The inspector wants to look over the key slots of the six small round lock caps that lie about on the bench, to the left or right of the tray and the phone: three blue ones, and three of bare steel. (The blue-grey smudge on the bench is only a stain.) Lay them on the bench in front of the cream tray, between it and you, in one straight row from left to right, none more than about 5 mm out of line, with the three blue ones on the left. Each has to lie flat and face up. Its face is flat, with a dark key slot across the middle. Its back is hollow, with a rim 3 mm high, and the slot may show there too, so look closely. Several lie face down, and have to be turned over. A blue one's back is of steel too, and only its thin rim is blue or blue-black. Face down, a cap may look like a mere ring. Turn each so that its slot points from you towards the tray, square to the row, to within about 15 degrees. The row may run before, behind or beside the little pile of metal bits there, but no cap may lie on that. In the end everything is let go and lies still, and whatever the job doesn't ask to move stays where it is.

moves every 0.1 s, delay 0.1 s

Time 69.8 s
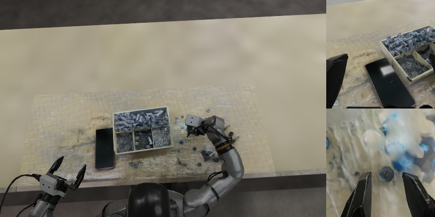C570 R534738309462592509527502596032e563697261 L422684269532525591594500467082e418700199

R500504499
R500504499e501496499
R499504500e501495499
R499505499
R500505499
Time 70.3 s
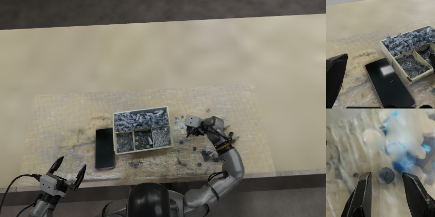C570 R534740309462592510527501596032e564696260 L422684269532525591594500467082e418700199

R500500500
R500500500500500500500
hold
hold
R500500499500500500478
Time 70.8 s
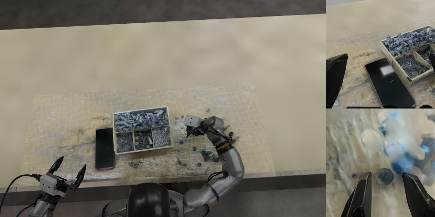C570 R534740309462592510527501596032e563696261 L422684269532525591594500467082e418700199

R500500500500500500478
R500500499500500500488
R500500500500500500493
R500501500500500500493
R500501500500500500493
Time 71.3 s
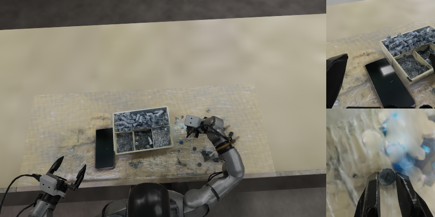C570 R533740309462592510526501596016e564695260 L422684269532525591594500467082e418700199

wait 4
R500493500 L509500508505505502460
R500486500 L517500517510509504460
R492478490497500506490 L522501520512511506463
R484476481495499511490 L522503518510510505482
R478475478495498514490 L519502514508509505493
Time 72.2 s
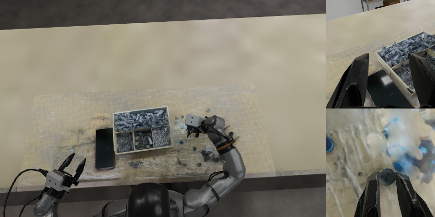C570 R532734307458590508527504596016e564694259 L429683274542515590590509457033e416705202

R476474477494497515490 L519502512509508505500
R477471476494497516490 L521501512510509505500
R480474479495497514490 L519501510509508505500
R480472480494497516490 L521502510509509505500
R479470480493496517490 L524501509510509506500
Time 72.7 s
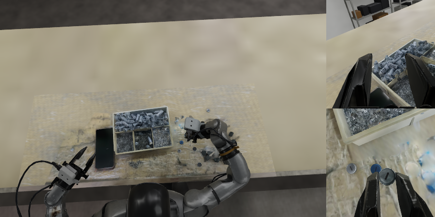C570 R523725298441581499521516596016e566691256 L436683279552506585583520448032e416709205

R484475484494497514490e503491494 L521500507509508505500
R483473483494497515490e503492494 L523501507509509505500
R481471481493497518490 L527501507511510505500
R485479486494497514490 L521501505509507504500
R487476488495498515490 L524501504509508505500
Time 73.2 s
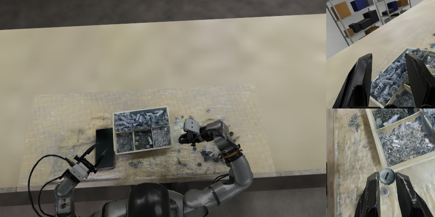C570 R515712290423562489511531595016e567689254 L448683282564497577573535441032e415712211

R485473487494497517490 L528500503511510506500
R483469486492496521490 L535500503514513507500
R483468487492496522490 L537501502514513508500
R484470489491497522490 L538502501514513508500
R485471491491497522490 L538502499514513508500
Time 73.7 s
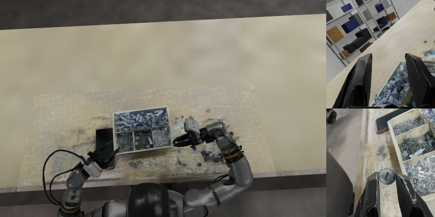C570 R509703285411540480498541591016e568691254 L459683283575491566561550438032e414714216

R486473493491496522490 L538502498514513507500
R488475494491496523490 L538502497513513507500
R490477496492497523490 L537502496513513507500e495488523
R491478497492497523490 L536503496513513507500e496486525
R491479498493497522490 L535503495514513507500
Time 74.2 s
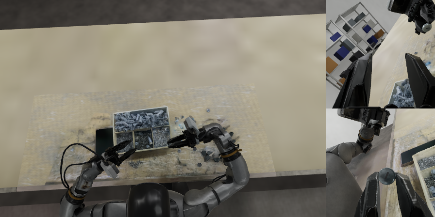C570 R503693282404506472479550584016e567696256 L476683282587487547542568440032e412712226

R492482498493496521490 L533502496513512506500
R496487499495498515490 L522504497508508505500
R498490500496498513490e493520504 L518505498506507505500
R498491500496498513490e492522503 L517503497507507504500
R498493500496498512490 L519500496509507504500
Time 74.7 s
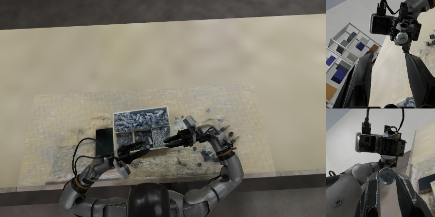C570 R500688282408478469462551577016e565704257 L487684280594488532528580447032e413709236

R499495500498499508490 L514502497506505504500
R499495499498499508490 L511502498505504504500
R500495499498499508490 L510501498505504503500
R500496499498499508490e492516501 L510499498506504503500
R500495498498498508490e490517501 L509499497506504503500
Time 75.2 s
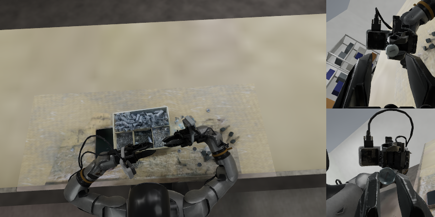C570 R499686282412465470455549574016e562710258 L492684279597490524521585452032e415711243

R499497498498498507490 L509499497506504503500
R500498499498499506490 L509499497506505502500
R500499499499499504490 L507498497504503502500
R500498499 L504498498503502501500
R500498499 L502498498
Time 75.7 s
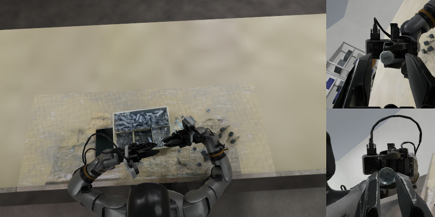C570 R499686282415456470450547572016e559715258 L495685279598492519516588455032e417711247

R500498498 L501497498
R500498498 L501496498
R500498498 L501496498
R500498498 L501497498
R500499498
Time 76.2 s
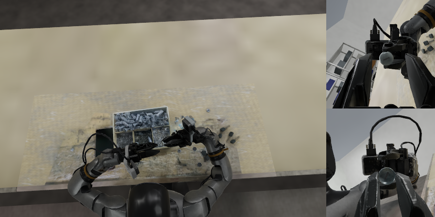C570 R499686282416456470449547572016e559715258 L496685279598492517515588456032e417711248

hold
hold
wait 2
L503501503
L506502506
L508504508
